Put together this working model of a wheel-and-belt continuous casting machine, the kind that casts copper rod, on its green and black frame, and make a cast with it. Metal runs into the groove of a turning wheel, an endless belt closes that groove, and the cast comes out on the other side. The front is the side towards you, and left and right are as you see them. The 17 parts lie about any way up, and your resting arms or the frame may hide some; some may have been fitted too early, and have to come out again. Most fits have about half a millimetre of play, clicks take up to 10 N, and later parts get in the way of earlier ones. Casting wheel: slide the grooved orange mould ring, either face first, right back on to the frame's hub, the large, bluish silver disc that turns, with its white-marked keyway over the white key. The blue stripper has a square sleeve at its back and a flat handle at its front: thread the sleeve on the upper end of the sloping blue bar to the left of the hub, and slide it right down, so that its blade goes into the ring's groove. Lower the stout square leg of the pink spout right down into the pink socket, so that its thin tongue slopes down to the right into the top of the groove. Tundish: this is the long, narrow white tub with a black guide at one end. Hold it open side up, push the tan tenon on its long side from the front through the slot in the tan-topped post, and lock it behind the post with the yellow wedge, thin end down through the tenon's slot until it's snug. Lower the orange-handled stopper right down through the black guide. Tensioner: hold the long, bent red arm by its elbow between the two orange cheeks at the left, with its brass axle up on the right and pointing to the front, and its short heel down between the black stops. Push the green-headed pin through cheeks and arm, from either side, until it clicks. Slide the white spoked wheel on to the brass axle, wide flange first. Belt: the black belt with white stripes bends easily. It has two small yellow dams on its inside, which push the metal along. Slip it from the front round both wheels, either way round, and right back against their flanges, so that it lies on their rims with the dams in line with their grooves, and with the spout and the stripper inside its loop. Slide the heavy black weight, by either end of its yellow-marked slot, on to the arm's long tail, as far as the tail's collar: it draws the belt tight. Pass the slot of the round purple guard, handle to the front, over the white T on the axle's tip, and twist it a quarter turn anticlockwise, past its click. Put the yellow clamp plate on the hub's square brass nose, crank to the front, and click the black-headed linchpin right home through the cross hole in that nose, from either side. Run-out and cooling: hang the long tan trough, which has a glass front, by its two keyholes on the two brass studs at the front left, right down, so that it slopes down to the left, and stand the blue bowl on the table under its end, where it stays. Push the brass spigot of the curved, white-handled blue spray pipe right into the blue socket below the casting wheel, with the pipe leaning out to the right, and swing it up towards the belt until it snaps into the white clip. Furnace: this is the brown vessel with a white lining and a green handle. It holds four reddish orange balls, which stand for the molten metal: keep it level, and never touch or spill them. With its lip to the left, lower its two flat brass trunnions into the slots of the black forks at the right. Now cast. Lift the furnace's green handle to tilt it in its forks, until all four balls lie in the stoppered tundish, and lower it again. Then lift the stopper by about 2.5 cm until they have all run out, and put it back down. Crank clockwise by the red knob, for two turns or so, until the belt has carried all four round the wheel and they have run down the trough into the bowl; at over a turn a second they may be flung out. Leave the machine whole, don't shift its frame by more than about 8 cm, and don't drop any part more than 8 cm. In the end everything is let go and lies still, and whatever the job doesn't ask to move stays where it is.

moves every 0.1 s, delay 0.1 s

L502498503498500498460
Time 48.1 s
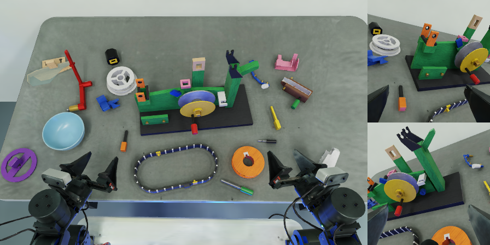C565 R557663308465523591585548521089 L443672309537525589590465472088

L504495505496500497460
L507489509494500495460
L509486512493499494466
L515486520491498493478
L520487526489498492491
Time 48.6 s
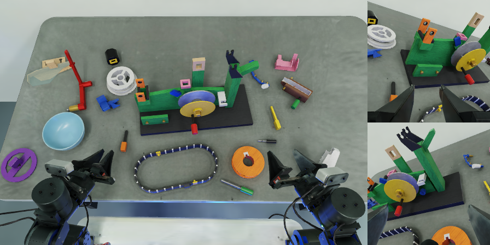C565 R557663308465523591585548521089 L448670313540535585587456477022

L514489520493498494500
L516492519494497495500
L522496522493497495500
L526497526492497494500
L527499525493497495500
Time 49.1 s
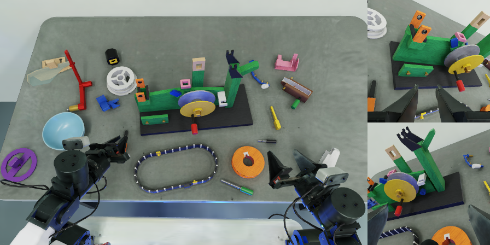C565 R557663308465523591585548521089 L458670323541546579584447487021

L529501524493497496500
L529503522494497496500
L530506520495497497500
L531508518495497497500
L531510516495497498500
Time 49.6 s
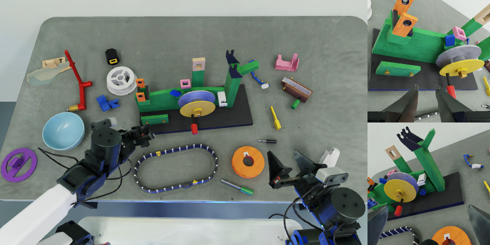C565 R557663308465523591585548521089 L473675332541554573582443496021

L531511514496497498500
L531514512497497498500
L531515511497497499500
L531516511497497499500
L529515509498497499500
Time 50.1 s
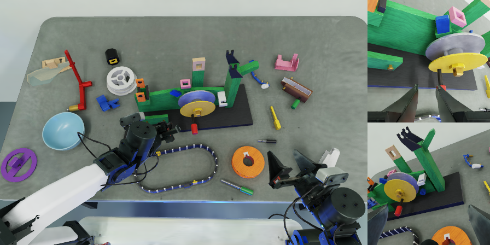C565 R557663308465523591585548521089 L489683336540559570581442503021

L524515507498497499500
L515508505
L511507506
L511507506
L511509505500499500500
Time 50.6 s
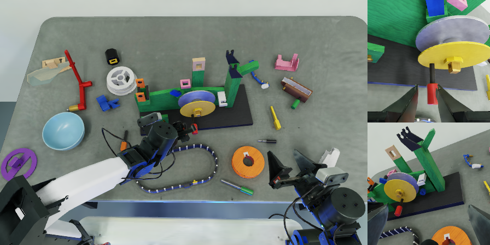C565 R557663308465523591585548521089 L497689337539561569581442506021

L509506505
L507505505500499500500
L505504506
L504504506
L503504507
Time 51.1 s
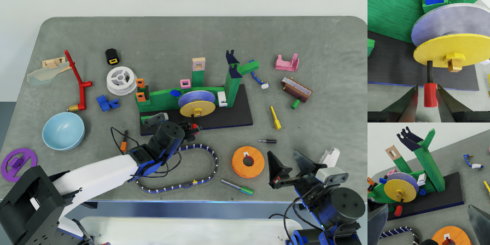C565 R557663308465523591585548521089 L500692339539561569581441506021

L503505508
L501503506
L500501504
L500500502
hold
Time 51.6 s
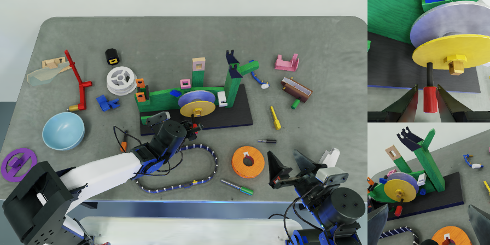C565 R557663308465523591585548521089 L500693340539561569581441507021

hold
hold
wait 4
L503503506501499501500
L506505511
L504504509
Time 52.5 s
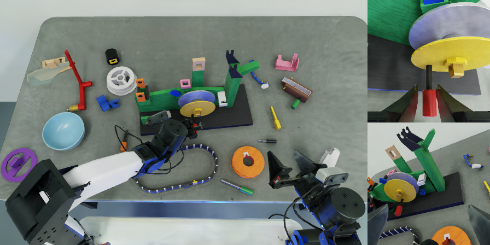C565 R557663308465523591585548521089 L502694342538561570581442506021

L503504508
L503505508
L503506507501500501500
L504505506
L503503504
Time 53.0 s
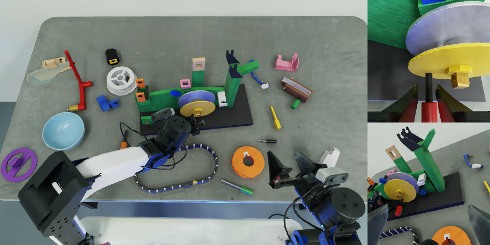C565 R557663308465523591585548521089 L503696346537561570582443506021

L502503504
L502504505
L503505506
L502503504
L501501501500500500479
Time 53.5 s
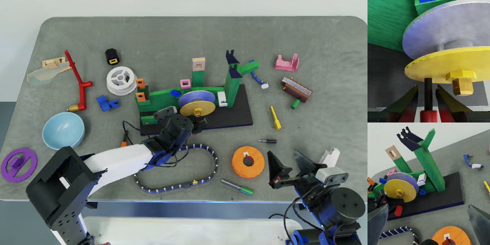C565 R557663308465523591585548521089 L504698348537560571582443506021

L501501500500500500479
L500501499499500500491
L500501499499500500492
L500502499499500500492
L500502499
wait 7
L501501496
L501501493
L501501491
